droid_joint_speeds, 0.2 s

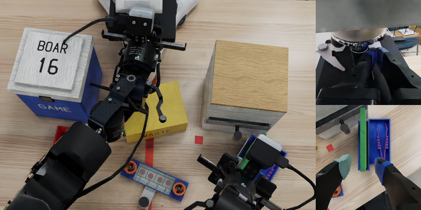R joints -29 -3 -7 130 -12 -36 -56, 197 -188 159, 50 -32 -80, -53 -85 0, 33. L joints -44 4 42 40 -30 23 -14, 509 7 216, 98 -14 -10, -15 -99 0, 0. Camera 58 -25 903, 33 1 -94, 4 -100 0

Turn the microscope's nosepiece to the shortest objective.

[0.00, 0.00, 0.00, -0.01, 0.00, 0.00, 0.00, 0.66, 0.07, -0.29, 0.21, 0.32, -0.27, 0.04, 0.04, 1.00]
